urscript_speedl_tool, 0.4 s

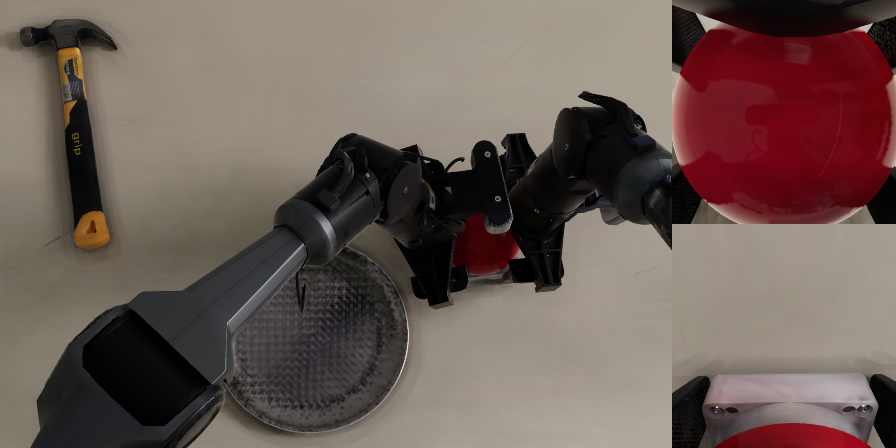R 183 860 281, -16 99 -5, 14 -2 -99, 85. L 116 855 273, 39 92 4, 15 -2 -99, 85. Camera 877, 0 95 32, 100 0 0

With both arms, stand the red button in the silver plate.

speedl(in_tool([-0.001, 0.001, -0.006, 0.01, 0.01, 0.01]), a=5) # right
rq_move(144) # right
speedl(in_tool([0.008, -0.004, -0.012, 0.01, 0.02, 0.00]), a=5) # left
rq_move(144) # left
